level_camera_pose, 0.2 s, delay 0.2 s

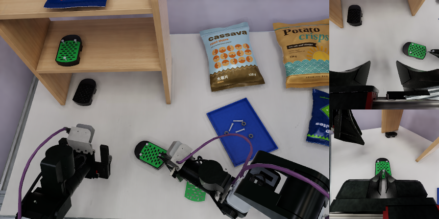R -70 786 254, -82 11 56, 55 -7 83, 6. L -263 765 256, 17 58 80, 98 0 -21, 82. Camera 852, -7 88 46, 100 8 0
R482697313418511556555493583006 L434691314517558580598500479082

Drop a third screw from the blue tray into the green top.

R483697314418512556555489583000 L434691314517558580598500480082
